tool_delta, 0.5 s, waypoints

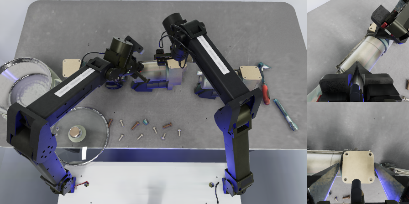R 88 711 435, -2 97 24, 99 0 10, 81. L -45 715 413, 45 77 46, 72 0 -70, 0. Camera 861, 0 94 35, 100 0 0

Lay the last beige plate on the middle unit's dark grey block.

R504502490499501500501 L504500497500498500500
